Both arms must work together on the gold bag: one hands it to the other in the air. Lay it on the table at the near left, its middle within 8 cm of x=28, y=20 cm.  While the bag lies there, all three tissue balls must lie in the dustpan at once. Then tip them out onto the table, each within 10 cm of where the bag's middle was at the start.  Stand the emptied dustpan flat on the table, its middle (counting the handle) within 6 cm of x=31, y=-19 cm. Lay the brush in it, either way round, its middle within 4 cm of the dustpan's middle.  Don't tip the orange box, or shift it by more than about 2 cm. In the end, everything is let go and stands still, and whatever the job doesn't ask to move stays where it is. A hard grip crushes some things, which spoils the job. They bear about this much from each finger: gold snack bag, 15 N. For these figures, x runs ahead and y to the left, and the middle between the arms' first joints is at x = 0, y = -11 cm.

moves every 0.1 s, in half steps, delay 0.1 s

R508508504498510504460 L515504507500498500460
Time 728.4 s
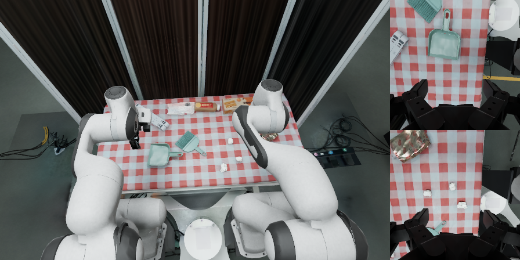C559 R558730379499600499504499400085e563646262 L432729375501600502508502400085e439646255

R515516507496520508460 L530510513500498497460
R535540517494548519461 L568522532501494494460
R552562526490570530477 L604534547502490489460
R572586537486592538493 L642552564500486487460
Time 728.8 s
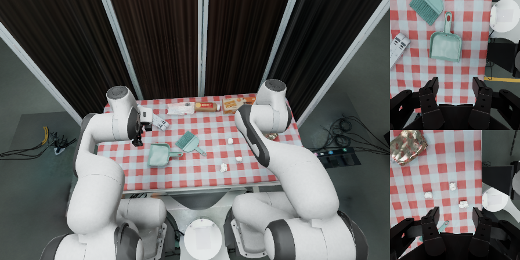C559 R559730380497600499497499400052e563646262 L434729376502600503508503400053e439646255

R582602541480606544500 L662564574499484486462
R588610545479612545500 L672570582497482485476
R587612547477616547500 L675568585495482484491
R587610547477616547500 L675566589495480484500
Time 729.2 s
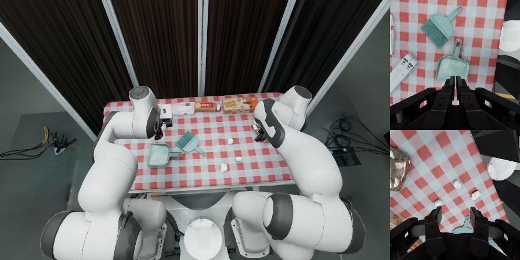C559 R572743385472596502447486417045e563641275 L458736385508599507515505401004e438642267

R587606547477616547500 L675566589497480482500
R588602549477614547500 L677566591497480482500
R591600549477614547500 L677566588497482482496
R595600552476614545500 L677566588496482481514
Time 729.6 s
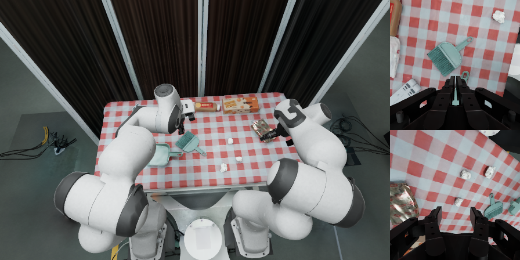C559 R584757391453587516416462460045e567638292 L482744397515599509524505403004e441638286

R597602550476614545500 L680566589497480480500
R600606551476612545500 L680566589497480480500
R600606551476612545500 L681568587497480480490
R597604548478606544500 L680568589497482482486
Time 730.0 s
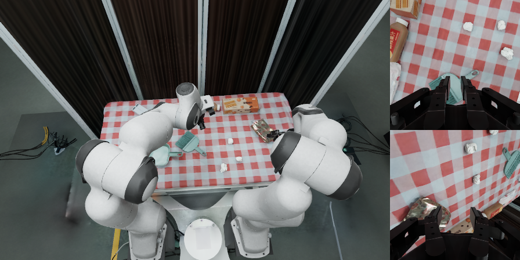C559 R596770398449576539421440513045e573639309 L507752408522597512532504405018e446640307

R592600544478600541500 L679570591498482484487
R575582534482578533500 L678570593498482484500
R559564526485558526500 L676572594500482483500
R537538520490536517500 L667578591501482484500
